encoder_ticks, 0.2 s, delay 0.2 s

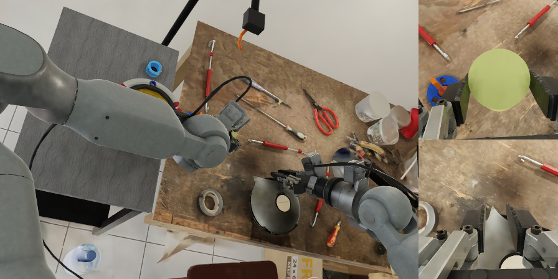R joints -47 -6 -3 118 82 -41 -6, 420 -318 142, 40 25 -88, 52 -86 0, 24. L joints -17 -69 71 -103 -114 16 -44, 494 -161 130, 46 -49 -74, -61 -78 14, 55. Camera 82 235 926, 40 -37 -84, 11 -89 44
1508,1981,2019,3395,2978,1582,1984,24,1851,1266,2856,874,755,2233,1553,55

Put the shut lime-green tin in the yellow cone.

1508,1981,2019,3395,2978,1582,1984,24,1818,1391,2832,755,749,2212,1507,14
